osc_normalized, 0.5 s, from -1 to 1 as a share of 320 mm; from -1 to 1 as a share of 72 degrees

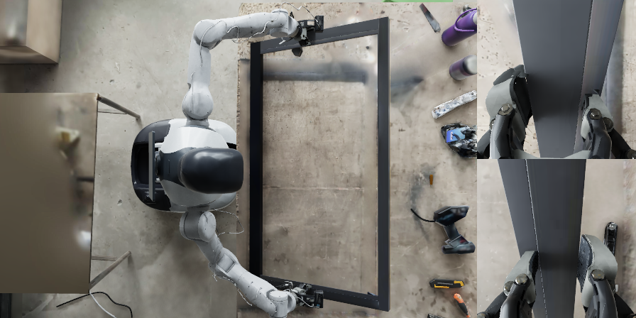R 493 -579 185, 68 0 -73, -1 -100 -1, 41. L 499 595 180, 67 0 -74, 0 -100 0, 50. Camera 202 8 1964, -2 1 -100, 100 0 -2

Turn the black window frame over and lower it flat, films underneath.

[-0.002, 0.001, -0.279, 0.000, 0.185, 0.000, 1.00, -0.002, 0.001, -0.281, 0.000, 0.171, -0.002, 0.89]
